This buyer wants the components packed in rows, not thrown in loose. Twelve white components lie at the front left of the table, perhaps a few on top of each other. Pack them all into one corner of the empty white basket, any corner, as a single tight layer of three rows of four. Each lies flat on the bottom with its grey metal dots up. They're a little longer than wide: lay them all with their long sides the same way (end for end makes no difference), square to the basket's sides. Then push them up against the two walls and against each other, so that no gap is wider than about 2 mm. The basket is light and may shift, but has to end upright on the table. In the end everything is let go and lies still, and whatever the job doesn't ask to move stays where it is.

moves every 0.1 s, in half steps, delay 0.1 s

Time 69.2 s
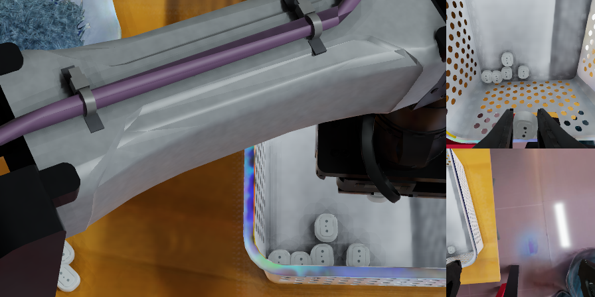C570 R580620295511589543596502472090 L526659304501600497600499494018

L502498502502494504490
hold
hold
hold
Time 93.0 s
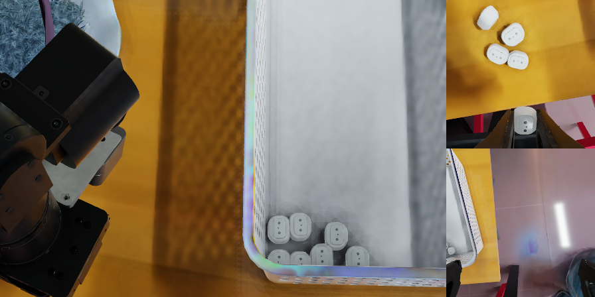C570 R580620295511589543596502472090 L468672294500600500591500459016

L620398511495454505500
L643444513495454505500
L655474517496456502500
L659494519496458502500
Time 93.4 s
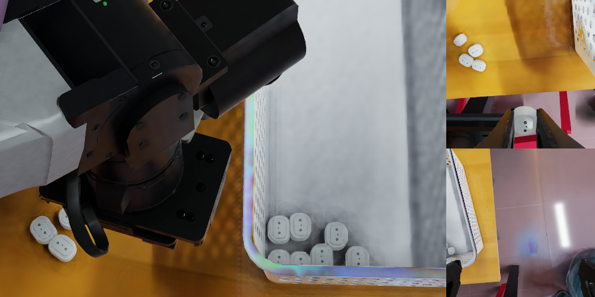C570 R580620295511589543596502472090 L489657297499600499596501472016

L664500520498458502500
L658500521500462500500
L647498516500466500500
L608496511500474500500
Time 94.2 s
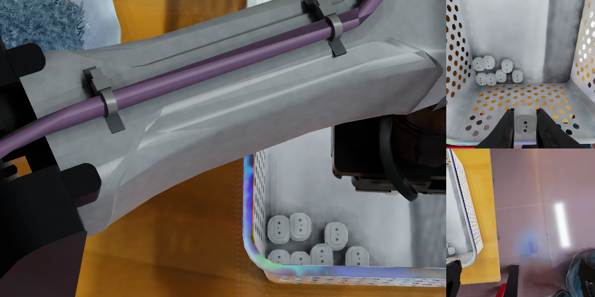C570 R580620295511589543596502472090 L529659304501600499600499495016

L501498490
L503498492
L503498492
L503498494
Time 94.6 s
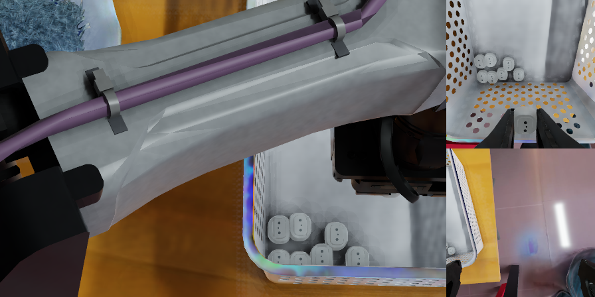C570 R580620295511589543596502472090 L529658303500600498600500496016

L504498498
hold
hold
hold
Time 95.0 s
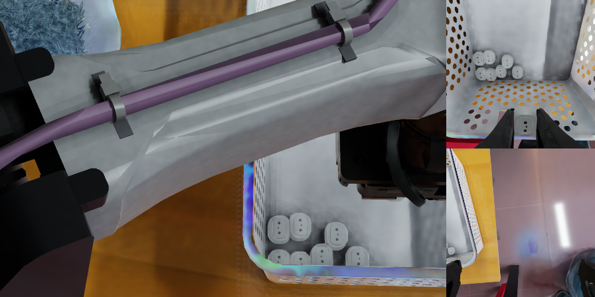C570 R580620295511589543596502472090 L529658303499600498600501497016

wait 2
L502516504
L507532507502502498500
L514576518503502494500
L521616526505502491500
L517632524503502494500
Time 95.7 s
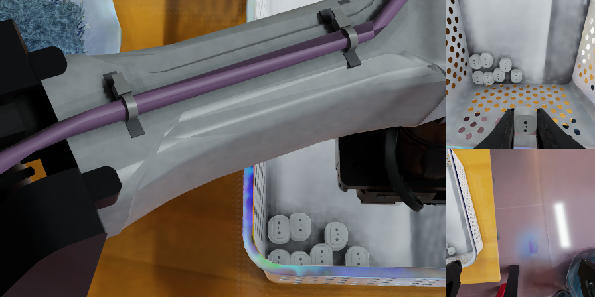C570 R580620295511589543596502472090 L529664303499600498600501497016

L517628524505502491500
L513592521505502491500
L506564517505502491500
L508540515505502491500
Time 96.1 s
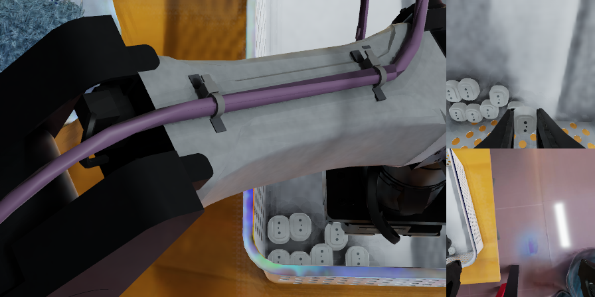C570 R580620295511589543596502472090 L529682303498600497600502497016

L503536512503502494500
L499532508
L497532504
L494526503
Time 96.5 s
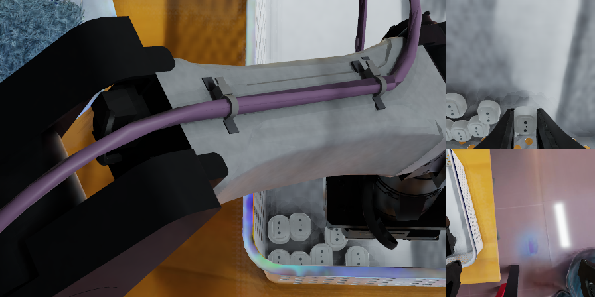C570 R580620295511589543596502472090 L530686304500600499600500497016

L492522501
L488518501
L482514502
L480508502
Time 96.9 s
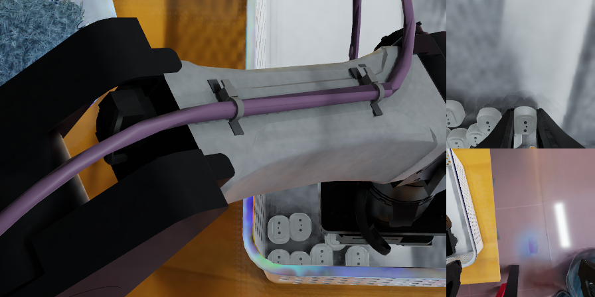C570 R580620295511589543596502472090 L529689303500600498600500497016

L480502504
L483500506
L485500506500502500500
L483500506
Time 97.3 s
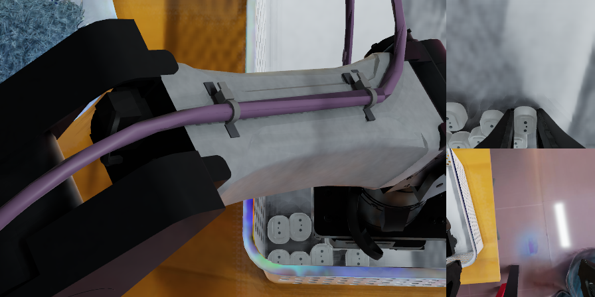C570 R580620295511589543596502472090 L528690303500600499600500497016

L485498506
L485498506
L485500506
L484500504500500502514
L486500504500500502509
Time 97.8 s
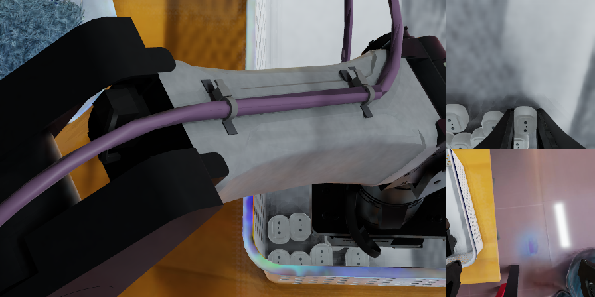C570 R580620295511589543596502472090 L528690303500600498600499496018

L492498501502500500506
L500496500
L502496500
L502496502
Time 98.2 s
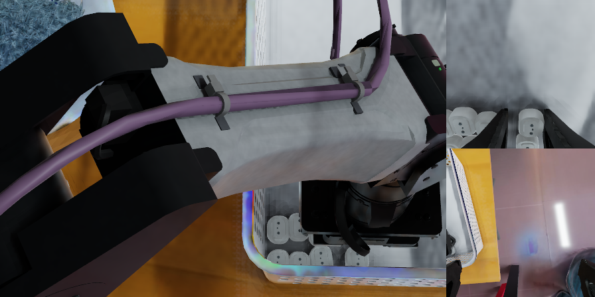C570 R580620295511589543596502472090 L526690304500600498600500496026

L504496501
L502480502500500500500
L498464502
L494424503499496504500
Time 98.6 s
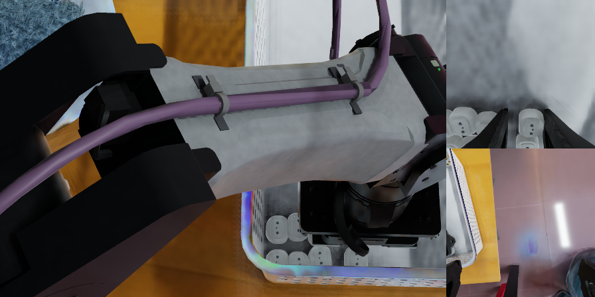C570 R580620295511589543596502472090 L526690303499600498600501496026

L495386505497492506500
L501350512498486502500
L500336514500482502500
L470360506500474502500
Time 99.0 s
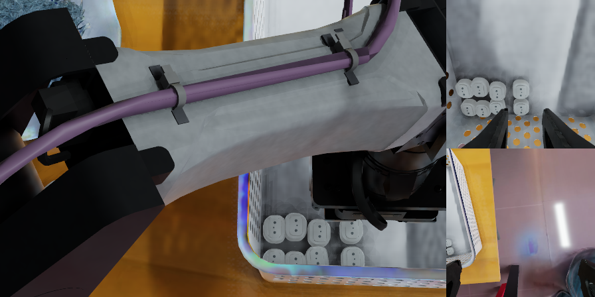C570 R580620295511589543596502472090 L527674305499600498600501498026

L445388497498466502500
L399438482496454502500
L375472481498442500500
L354500474498438500500
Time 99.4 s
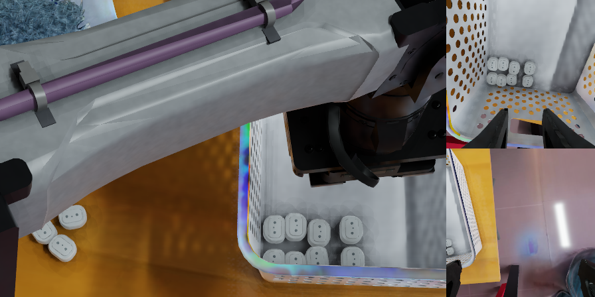C570 R580620295511589543596502472090 L518658306500600500599500514026

L362508479501436496500
L375526485505436493500
L384540490507434491500
L399568496507434491500
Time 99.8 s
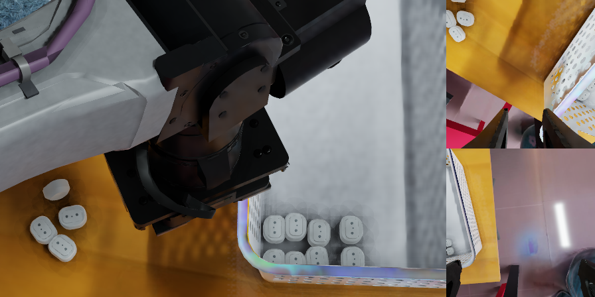C570 R580620295511589543596502472090 L491660300498600498590502544026

L410588503507434491500
L432598506507442491500
L449598510507450493500
L475570511507464493500
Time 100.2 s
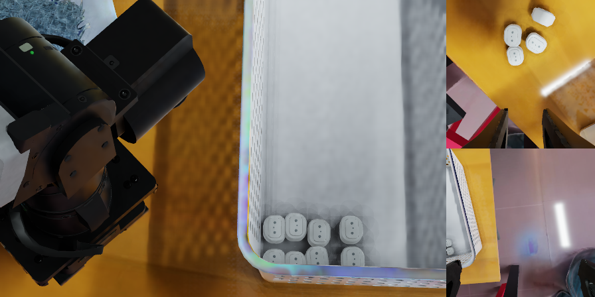C570 R580620295511589543596502472090 L471675296497600497572504570026

L488548514507474493500
L504520518507484493500
L510508517505490493500
L512500515505494493500
